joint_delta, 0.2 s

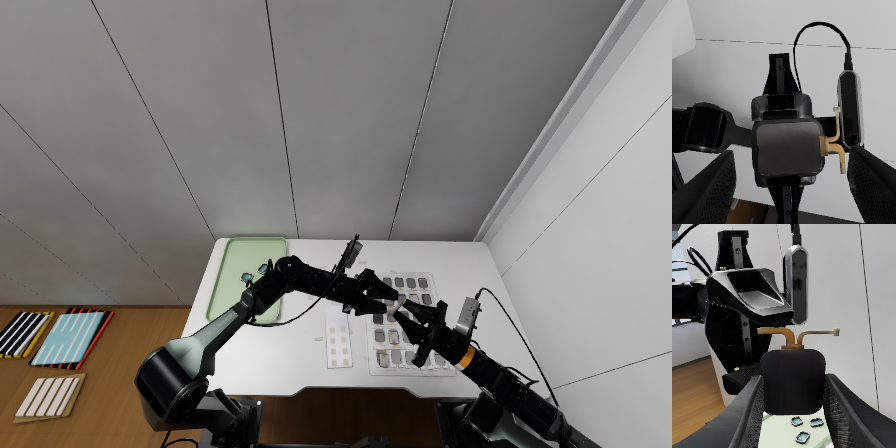R joints 42 38 -22 -31 -22 41, 169 -98 409, 57 80 17, 82 -55 -17, 33. L joints -36 84 -71 -79 61 0, 183 -65 421, -15 -96 -23, 3 -23 97, 59. Camera -78 52 977, 65 0 -76, 1 -100 1

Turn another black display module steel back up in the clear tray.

R500500500501500501493 L484509498496477494501
